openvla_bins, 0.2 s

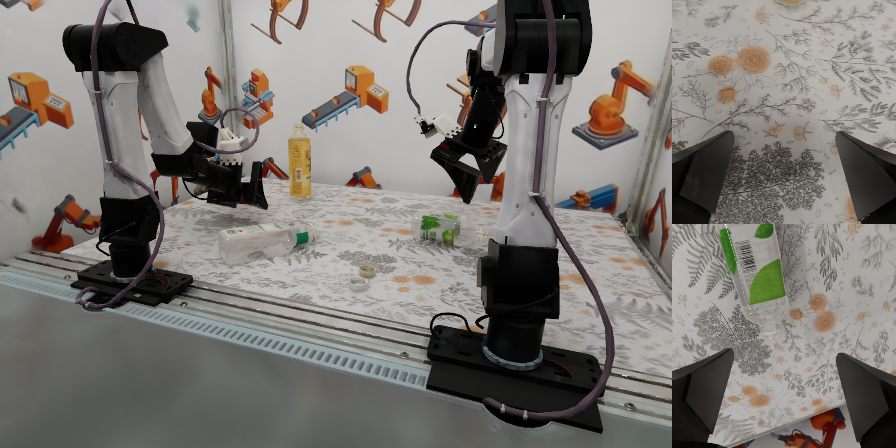R 285 -78 881, -12 75 65, 62 -45 64, 96. L -217 -53 1067, 46 14 88, 88 5 -47, 96. Camera 358, 0 -94 -34

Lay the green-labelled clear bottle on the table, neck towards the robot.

124 135 145 112 106 125 255 128 128 128 128 128 128 255
